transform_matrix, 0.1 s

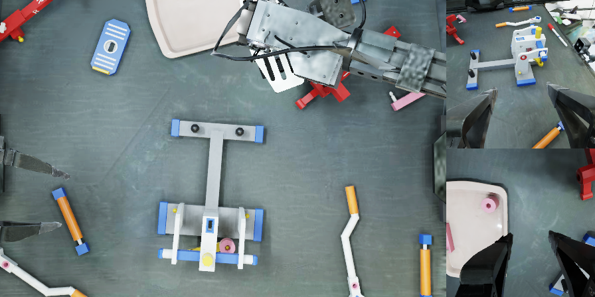R 191 -77 107, 14 -15 -98, -94 -34 -9, 40. L -45 224 187, -16 -91 -39, -98 17 1, 58. Camera 3 6 871, 3 -2 -100, 0 -100 2
right matrix: 0.320 -0.936 0.145 0.191 -0.928 -0.341 -0.149 -0.077 0.189 -0.087 -0.978 0.107; gripper: 0.040
left matrix: -0.057 -0.985 -0.165 -0.045 -0.385 0.174 -0.906 0.224 0.921 0.012 -0.389 0.187; gripper: 0.058

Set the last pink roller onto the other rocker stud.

right matrix: 0.171 -0.983 0.072 0.227 -0.980 -0.177 -0.089 -0.071 0.101 -0.055 -0.993 0.093; gripper: 0.041
left gripper: 0.059
